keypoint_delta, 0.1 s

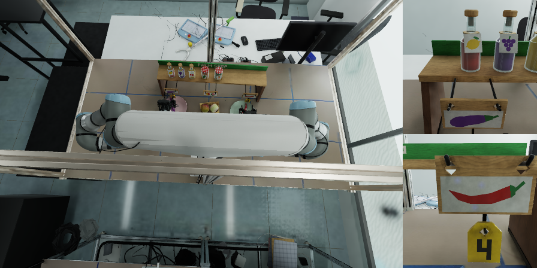R 387 1436 691, 6 25 97, 100 0 -6, 88. L -273 1293 690, 6 39 92, 100 -1 -6, 62. Camera 1540, -1 96 29, 100 1 0

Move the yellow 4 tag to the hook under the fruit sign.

R502497513524500498474501501 L500500500505500500496500500
